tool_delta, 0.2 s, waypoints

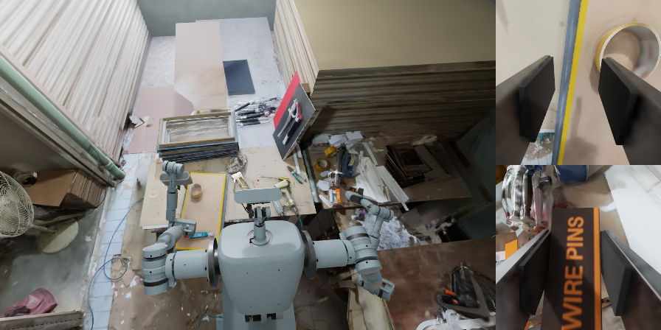R 656 1307 545, 11 77 62, 96 9 -28, 38. L -404 1227 553, -1 100 9, 100 0 8, 36. Camera 1375, -1 87 50, 100 1 0

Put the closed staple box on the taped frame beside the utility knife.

R557398505514502484462 L500500500499499500499
